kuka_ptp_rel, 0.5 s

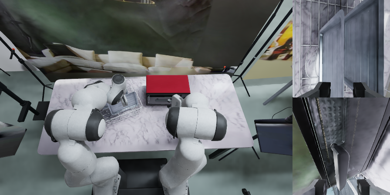R joints 29 7 -44 -156 118 115 -8, 448 -221 168, 72 61 -33, -43 2 -90, 37. L joints 11 8 -21 -137 23 154 -96, 522 122 186, 20 9 -98, 91 35 22, 28. Camera -113 -40 1241, 50 -2 -87, -4 -100 0

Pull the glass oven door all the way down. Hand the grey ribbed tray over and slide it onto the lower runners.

R: PTP_REL {A1 0.53, A2 3.00, A3 2.60, A4 2.15, A5 3.65, A6 -0.52, A7 0.31}
R: GRIP(37.6)
L: PTP_REL {A1 -0.46, A2 3.53, A3 0.96, A4 1.49, A5 1.36, A6 0.65, A7 -1.19}
L: GRIP(29.7)
